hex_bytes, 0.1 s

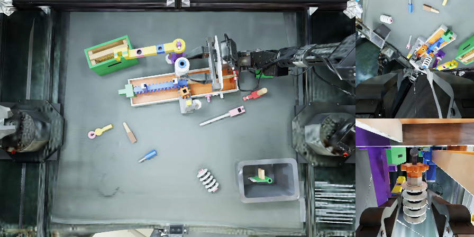R 10 608 188, -99 0 -11, 11 -1 -99, 41. L -310 386 23, 69 72 -1, -47 46 75, 34. Camera 717, 0 100 7, 100 0 0

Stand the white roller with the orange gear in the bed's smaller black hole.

8218078018027F97FBFFF80080080080080080075E
